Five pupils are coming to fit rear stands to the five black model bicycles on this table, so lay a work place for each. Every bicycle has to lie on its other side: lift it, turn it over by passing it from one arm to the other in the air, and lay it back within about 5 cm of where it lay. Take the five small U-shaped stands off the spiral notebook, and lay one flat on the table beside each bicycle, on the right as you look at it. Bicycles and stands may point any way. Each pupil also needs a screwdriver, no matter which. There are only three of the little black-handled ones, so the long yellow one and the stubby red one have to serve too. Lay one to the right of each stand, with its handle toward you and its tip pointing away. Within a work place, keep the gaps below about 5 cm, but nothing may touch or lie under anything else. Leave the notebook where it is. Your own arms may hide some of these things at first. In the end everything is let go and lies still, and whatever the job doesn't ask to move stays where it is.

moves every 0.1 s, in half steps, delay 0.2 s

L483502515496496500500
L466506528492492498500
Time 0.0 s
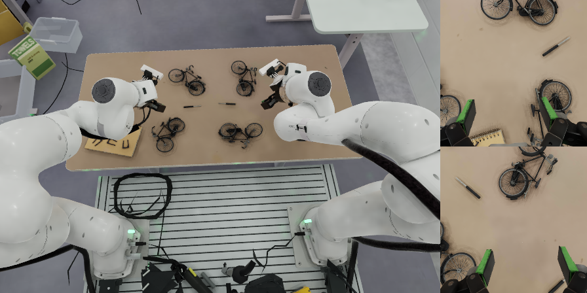C566 R549731409480586548576483563081e600621288 L431732404514587547588511454081e395620279

L438510556482480495500
L428512570472470492500
L417512581460454494500
L415510581452442495500
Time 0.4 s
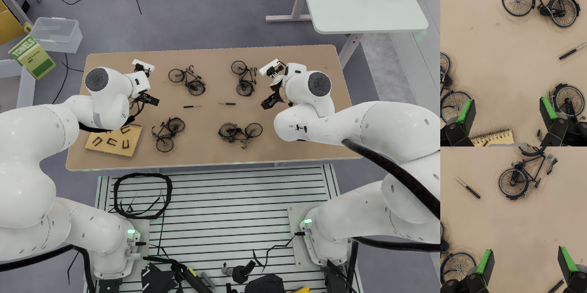C566 R549731409480586548576483563081e600621288 L419734413511592538594502467081e396621289

L413512583452444501500
L413512585458446503500
L419518577470460506500
L425520572480474505500
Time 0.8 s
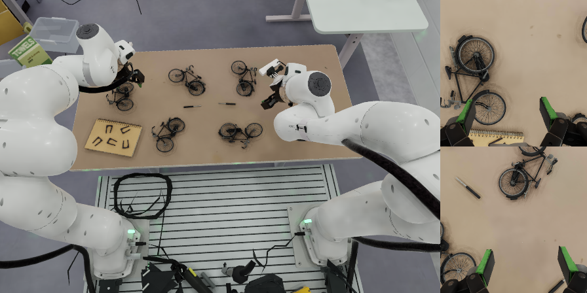C566 R549731409480586548576483563081e600621288 L397738431502600507599497514081e398628313

L453526545490488503500
L476530525
L502518506
hold
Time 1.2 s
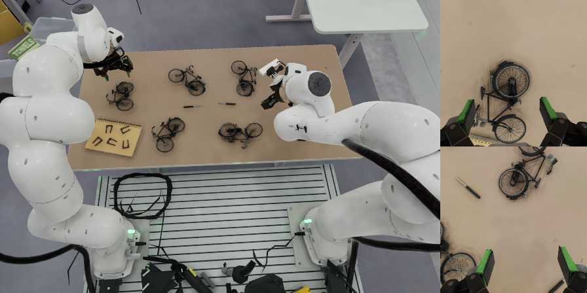C566 R549731409480586548576483563081e600621288 L388744439499600499598501522081e398635327

L500494500
hold
hold
hold
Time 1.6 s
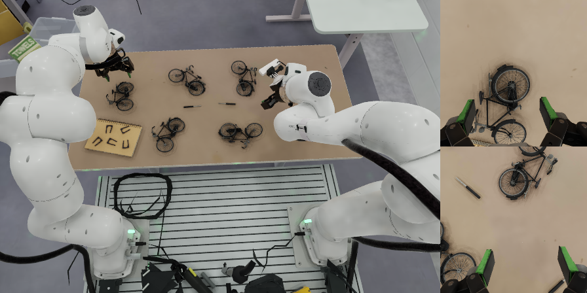C566 R549731409480586548576483563081e600621288 L388744440499600500598501522081e398635328

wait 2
L502522498
L502546498
L500560502
L500558506
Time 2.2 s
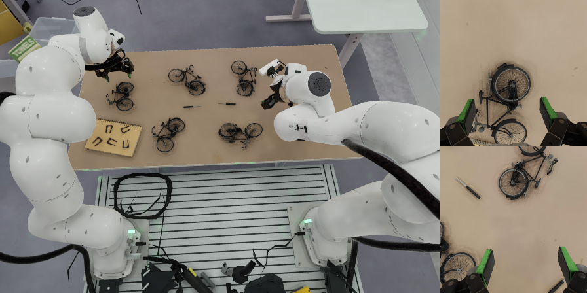C566 R549731409480586548576483563081e600621288 L388748439500600499598501522081e399636329

L504538506
L510528505
L510520503
L506520502
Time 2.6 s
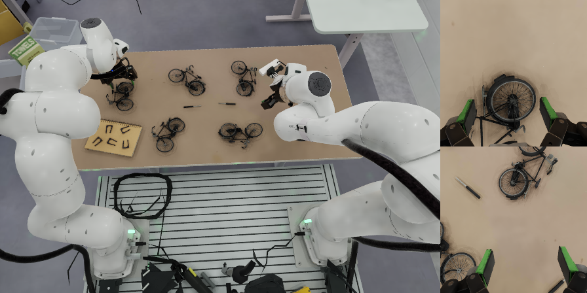C566 R549731409480586548576483563081e600621288 L389757439500600499598501522081e399639332

L500514500
L498510500
L498504500502500500460
L498502500502500500460
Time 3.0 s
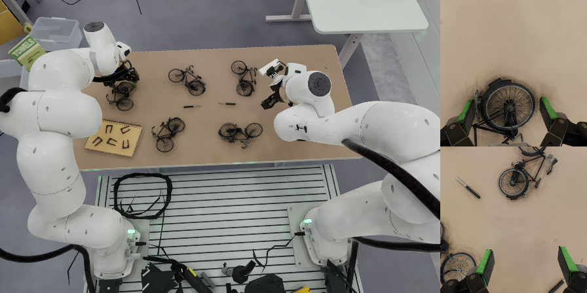C566 R549731409480586548576483563081e600621288 L390760439499600500598501522080e399639333

L498502500500500500460
L498502500500500500460
L498478500500500500460
L500456502500500500460
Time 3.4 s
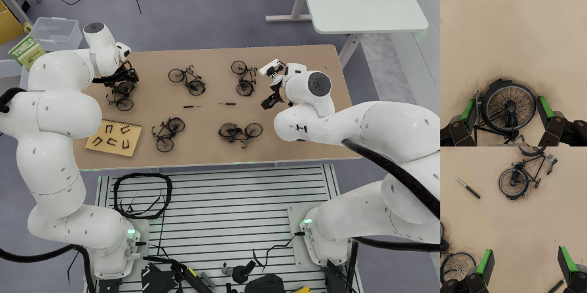C566 R549731409480586548576483563081e600621288 L390760439499600500598500522076e399638331

L500418500
L498400498
L498438498
L498484500
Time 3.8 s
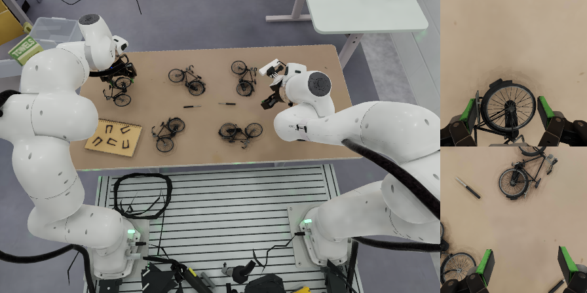C566 R549731409480586548576483563081e600621288 L390746439500600501598500522076e399636329

L500516502
L500506504
L500494502
hold
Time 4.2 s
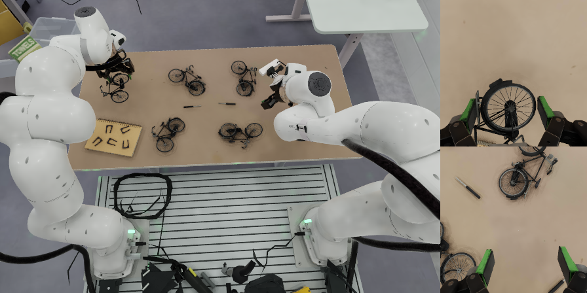C566 R549731409480586548576483563081e600621288 L390744439500600500598500522076e399635327

hold
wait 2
L525504489500514500490
L551506479500530500490
L582510463502562500490
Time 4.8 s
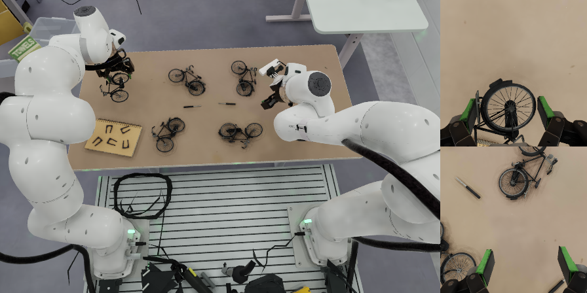C566 R549731409480586548576483563081e600621288 L393744438499600500599501514076e399634325

L589510455502588500490
L579510457502596498490
L566508466502596500490
L558506471502596500490
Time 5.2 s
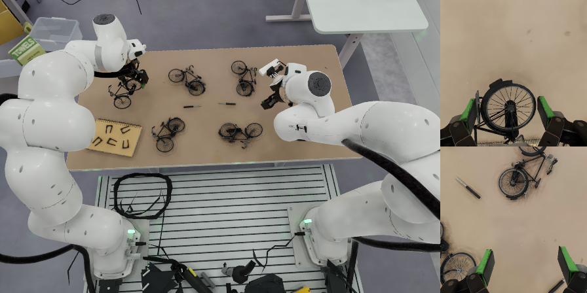C566 R549731409480586548576483563081e600621288 L409746430499600501591501459076e401631321

L560508470502598500490
L566510468502598500490
L570514464502598500490
L576524463500582502490
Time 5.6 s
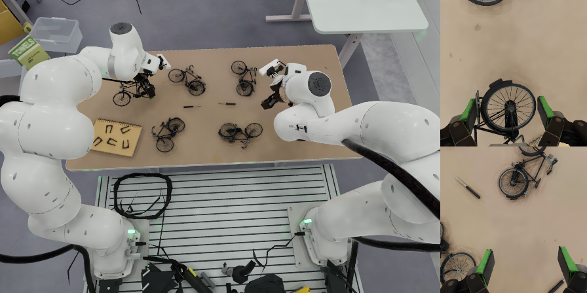C566 R549731409480586548576483563081e600621288 L423748424499600502538502407076e403630318

L576532463500566502490
L551538477502540500490
L527540490502518498490
L502534500500506500490
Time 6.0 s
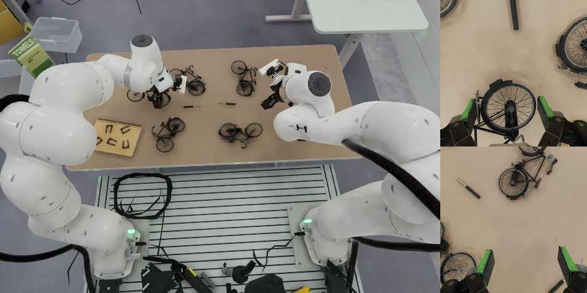C566 R549731409480586548576483563081e600621288 L439756417500600502488502401076e405630318

L502526500
L504510502502500500514
L500502500502500500505
L500500500500500500505
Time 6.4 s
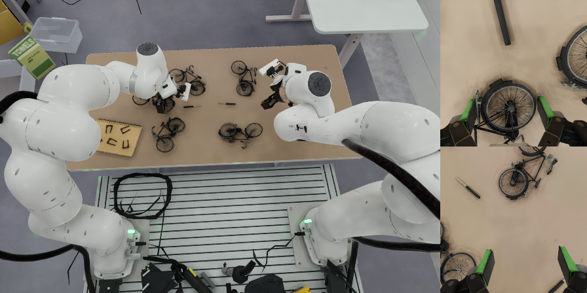C566 R549731409480586548576483563081e600621288 L439760417499600502486502401076e406631320

hold
hold
hold
hold
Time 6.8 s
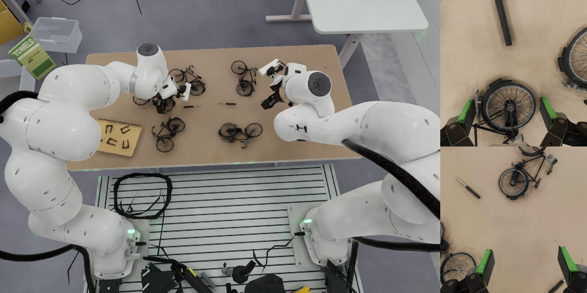C566 R549731409480586548576483563081e600621289 L439760417499600502486502401081e406631319

R474502502498498498500 L500486498
R448502505498496498500 L500472498
R403504510496492494500 L498448498
R383506515495488492500 L496438496
R367508516491484487500 L462418496
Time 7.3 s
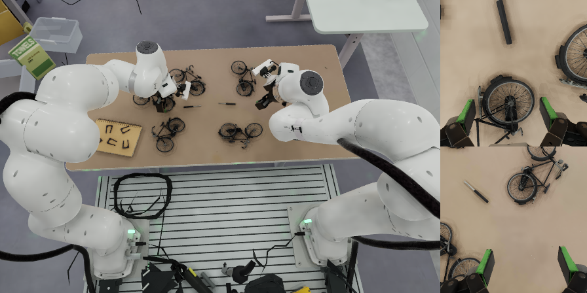C566 R538732409480587546573482566081e596622294 L439755417499600503486502401081e405629316

R369506518489480485500 L430404494
R369506518487474483500 L398400494
R365506516485470483500 L396412492
R365506514483468483500 L394426494
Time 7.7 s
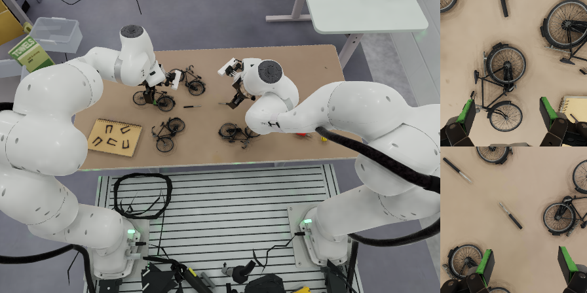C566 R510734411482592536559480579081e587625309 L426735417499600503486502401081e402625307

R367504516483468485500 L392426495
R365504516485468487500 L392424493
R365506518485470487500 L398426494
R365506516487474489500 L424446495
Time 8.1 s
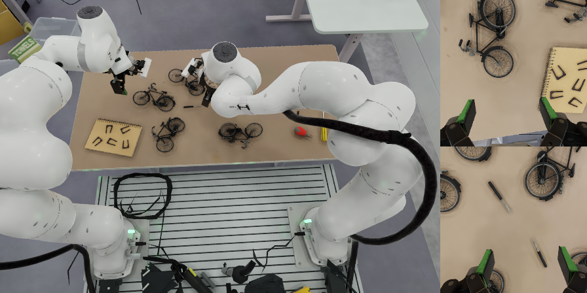C566 R481735413485597521535485592081e575635327 L402719415499600503486502401081e397622298

R363504518489478491500 L446462499
R369508516492484496500 L482486499
R383512515494488496500 L496496500
R429508514496492496500 L504502498
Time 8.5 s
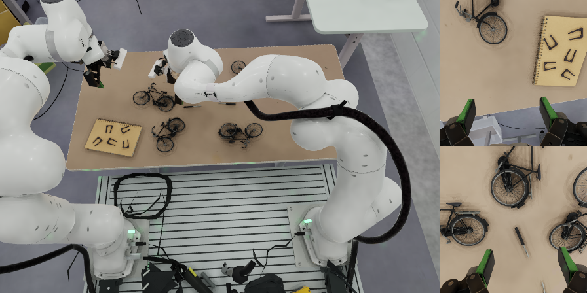C566 R453738415488599510519492598081e560653340 L390710415499600502486502401081e395621294

R461512512
R473520508
R482520503
R492508502
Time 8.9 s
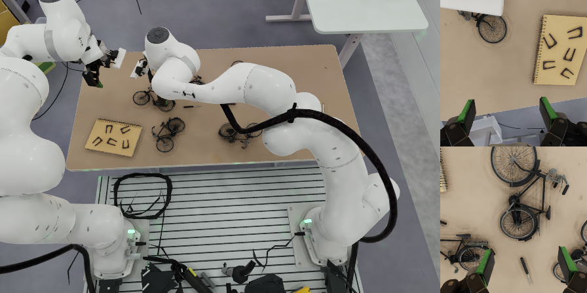C566 R441741417489599508515494599081e548669343 L390711415499600502486502401081e395621294

R504490502
R504492502
hold
hold
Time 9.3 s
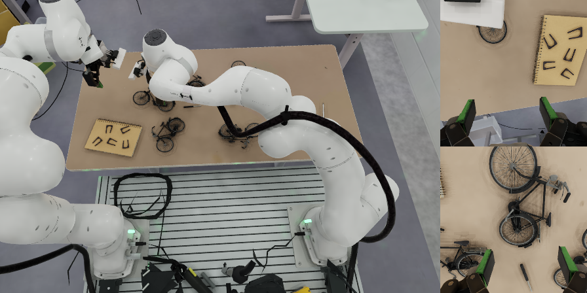C566 R440742417490599508515493599081e546672344 L390711415499600502486502401081e395621294

hold
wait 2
R502524498498500498500 L487488487
R506546496494502494500 L476478474
R502562500496502496500 L468472466
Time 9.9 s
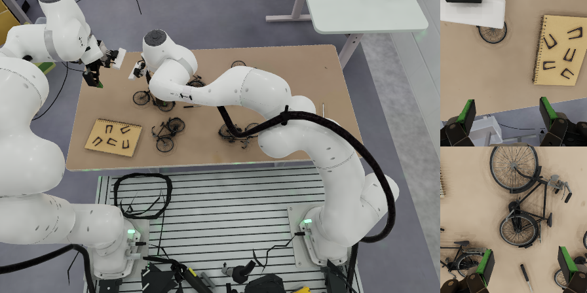C566 R440743417490599508515494599081e546673344 L390710414500600502486502401081e395621293

R496554506 L470476468
R496536500 L485490485
R498528494 L494498496
R496520494
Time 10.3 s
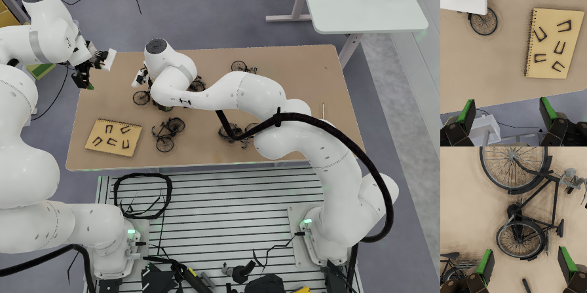C566 R441755417492600506516495599081e544677345 L384705408500600503486503401081e394621288

R498518496
R498512502
R496510506
R496504508502500500460
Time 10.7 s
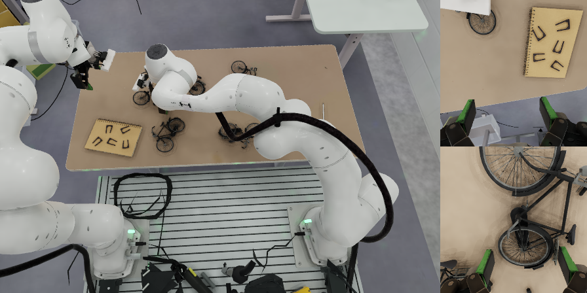C566 R440758416492599506516496599081e544678345 L384705409500600502486502401081e394621287

R498502506502500498460
R502500502500500498460
R500500502500500500460
R500478502500500500460
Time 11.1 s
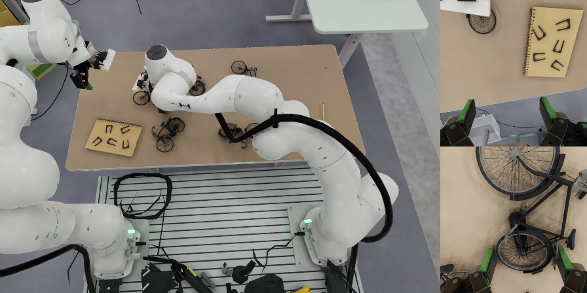C566 R439759416492599506516495599076e543679345 L384705409500600502486502401081e394621288

R500454502500500500460
R502418500
R502400496
R500440498
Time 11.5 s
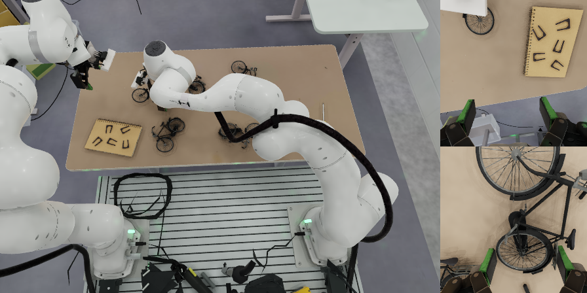C566 R439747417492599506516495599076e543678344 L384705409500600502486502401081e394621288

R500486498
R498516502
R500504504
R502492502
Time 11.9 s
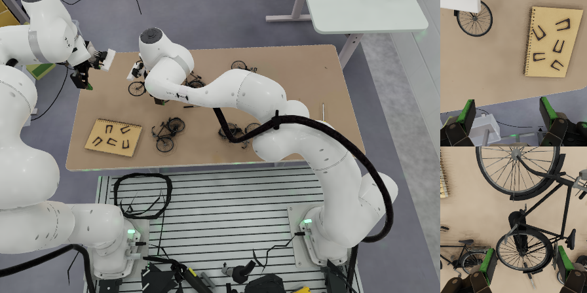C566 R439744416492600506515496599076e543677343 L384705409500600502486502401081e394621288

hold
hold
hold
hold
